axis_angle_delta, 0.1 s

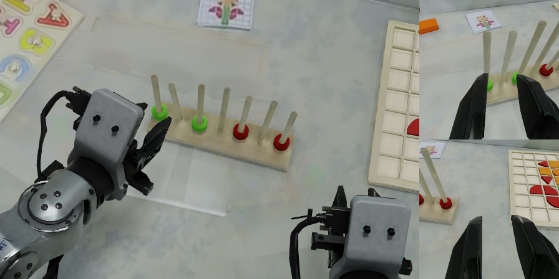R 318 -129 88, 90 12 -42, 13 -99 0, 25. L 354 99 85, 86 -29 -42, -32 -95 0, 26. Camera 117 -24 711, 34 9 -94, 24 -97 0

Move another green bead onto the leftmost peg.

right position: 0.0 0.0 0.0; gripper: 2.4
left position: -0.6 -1.8 -1.8; rotation: 0.05 -0.12 0.99 4.8; gripper: 2.6
